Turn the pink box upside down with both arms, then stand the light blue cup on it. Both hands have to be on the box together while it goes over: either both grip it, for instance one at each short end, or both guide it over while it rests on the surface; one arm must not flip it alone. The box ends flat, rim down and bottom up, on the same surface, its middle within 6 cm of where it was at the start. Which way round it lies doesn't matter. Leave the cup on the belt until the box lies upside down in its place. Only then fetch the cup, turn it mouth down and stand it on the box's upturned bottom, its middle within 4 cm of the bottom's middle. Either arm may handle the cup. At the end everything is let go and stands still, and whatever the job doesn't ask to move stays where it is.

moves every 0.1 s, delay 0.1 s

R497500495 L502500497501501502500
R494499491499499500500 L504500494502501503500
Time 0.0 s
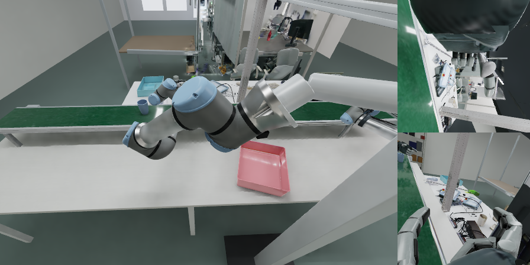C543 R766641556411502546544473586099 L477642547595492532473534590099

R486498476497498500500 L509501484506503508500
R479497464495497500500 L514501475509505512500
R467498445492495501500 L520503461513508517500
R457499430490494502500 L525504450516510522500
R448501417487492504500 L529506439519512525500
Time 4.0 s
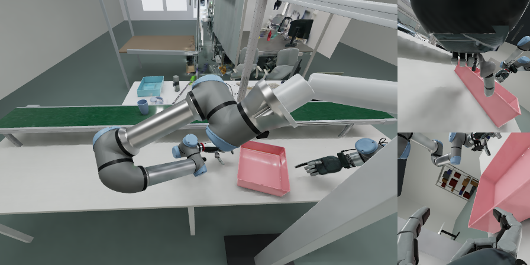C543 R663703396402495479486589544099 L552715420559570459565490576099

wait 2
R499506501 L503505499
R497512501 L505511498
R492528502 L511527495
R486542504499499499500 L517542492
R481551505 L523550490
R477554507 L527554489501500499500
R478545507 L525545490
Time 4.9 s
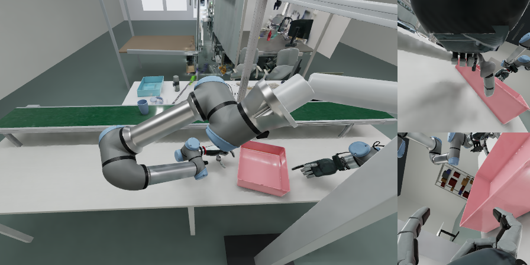C543 R660712396402495479486589544099 L556724419559570459564490576099

R481535506 L522535491
R486523505 L515522494
R491514503 L510513496
R495508502 L506507497
R497504501 L504503498
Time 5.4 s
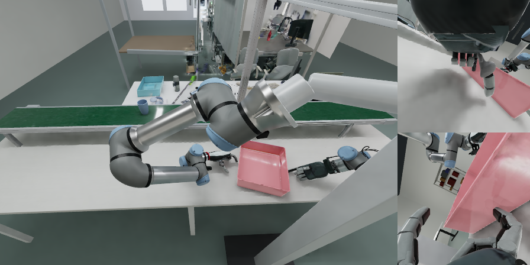C543 R654722398402496478486589543099 L562734417559570460564489576099

R499502500 L502501499
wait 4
R499499500 L501500499
R498499500 L502500499
R497499501 L503500499
R496499501 L504500499
R496499501 L504500499
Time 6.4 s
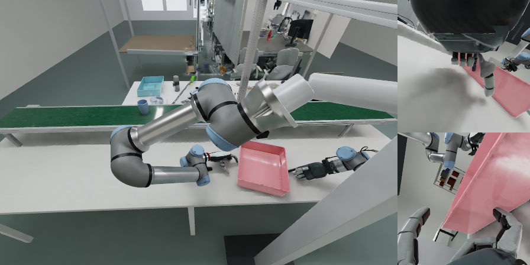C543 R653723398403496478486589543099 L563735416559570460564489576099

R496500501 L504500499
R497500502 L504499499
R497501502 L504499499
R497501502 L505499499
R496501502 L505499499
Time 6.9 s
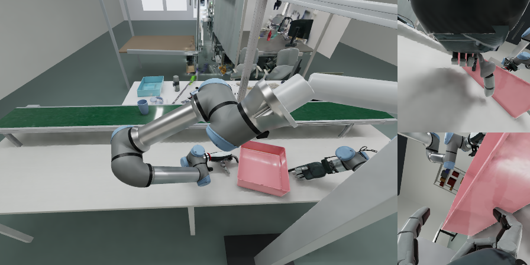C543 R652723398403496478486589543099 L564735416559570460564489576099

R496500502 L505499499
R500500500 L500500500
R500500500
R501499500 L499499500
R502499499 L498499500
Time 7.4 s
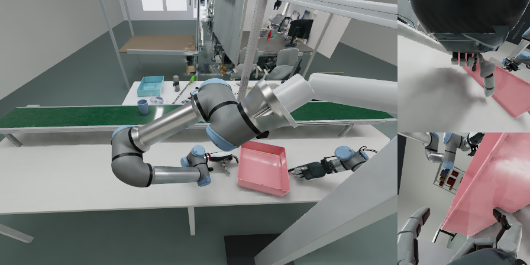C543 R652723398403496478487589543099 L564735416559570460564489576099

R501499499
hold
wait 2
R499498501 L500499499
R497497501 L502498498
R496489502497501503500 L504489497496499499500
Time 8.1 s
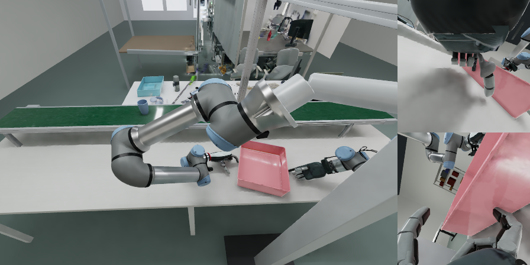C543 R652723398403496478486589543099 L563735416559570460564489576099

R496481503495503504500 L505479496493498498500
R496469504490505507500 L506466495487496497500
R497459506486507510500 L507455495482495495500
R497453507482509512500 L508448494477493494500
R498449508479510514500 L508444493473492492500
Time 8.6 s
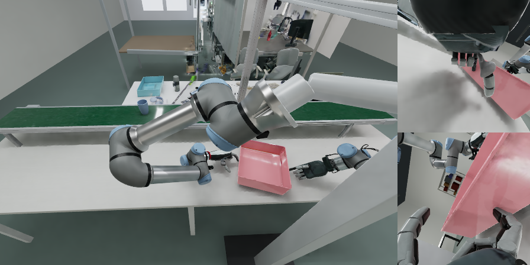C543 R652717399402491482484591537099 L563729416562565456562495579099

R497449509477511514500 L507444493471491491500
R498451509475512515500 L507445493469491491500
R498453510475512514500 L506447494469491490500
R498456511474512514500 L506449494468490490500
R498458511474512513500 L505451495468490490500
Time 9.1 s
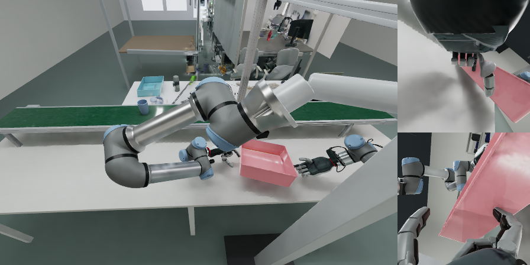C543 R652704401403476497476596516099 L564714414572545446554514583099

R499460512473512513500 L504453496468490490500
R499462512473512512500 L504455497468490490500
R499464512473512512500 L503456497468490490500
R499467512472512511500 L503459498469489490500
R499470513472512511500 L502460498469489491500
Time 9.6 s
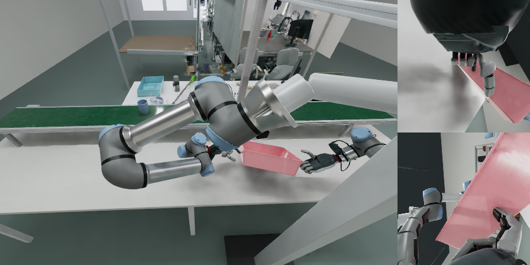C543 R653693404407468518467594493099 L564701414582518445547536581099

R499473513472512510500 L502463499469489491500
R499475513471512510500 L502465500468489491500
R499479513471512509500 L502469500468489491500
R499481513471512508500 L502471501468489491500
R499485513470512508500 L502474501468489491500
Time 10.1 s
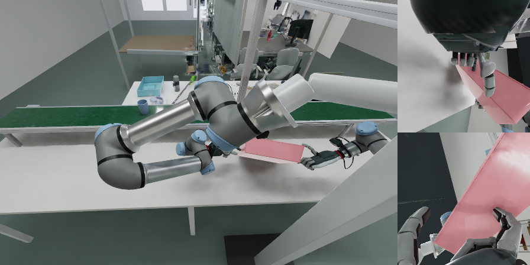C543 R653686408413469539457585470099 L563691414588493454542556571099

R500487513470511508500 L502477501468489491500
R500490512470511507500 L502480501468489491500
R500493512470511507500 L502482501468489492500
R500495511469511506500 L502484502468489492500
R500496511469511506500 L502485502468489492500
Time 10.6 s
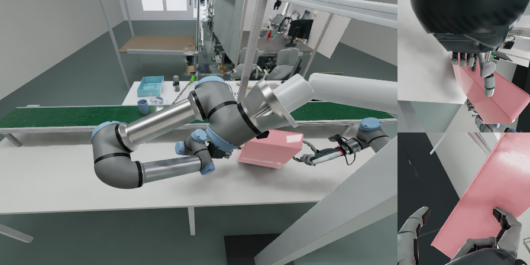C543 R653683412421480558448570452099 L563685415591471471540573555099

R500496510468511505500 L503485502468490493500
R501495509468511505500 L503484502468490493500
R501495509468511505500 L504484502468490493500
R501495508468511505500 L504484502468489493500
R501496507468510504500 L505485502468489493500
